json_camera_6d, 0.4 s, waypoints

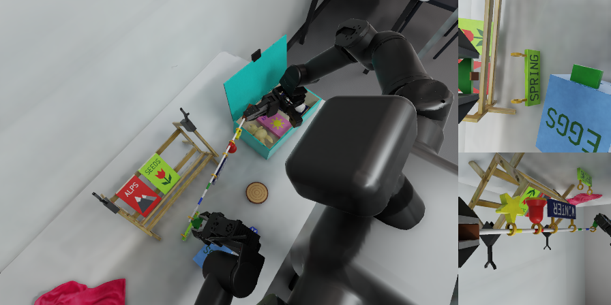R 71 -140 945, -88 43 -21, 0 -44 -90, 18. L -93 229 799, -59 8 80, -43 81 -40, 39. Camera 989, 0 -44 -90
{"right": {"position": [0.071, -0.140, 0.945], "rotation": [0.480, 0.790, -0.382, 0.001, -0.436, -0.900], "gripper": 0.018}, "left": {"position": [-0.093, 0.229, 0.799], "rotation": [0.681, 0.586, 0.439, -0.434, 0.806, -0.403], "gripper": 0.039}}

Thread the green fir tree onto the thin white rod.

{"right": {"position": [0.059, -0.117, 0.934], "rotation": [0.480, 0.789, -0.383, 0.001, -0.437, -0.900], "gripper": 0.000}, "left": {"position": [-0.068, 0.182, 0.820], "rotation": [0.679, 0.586, 0.441, -0.437, 0.806, -0.398], "gripper": 0.029}}
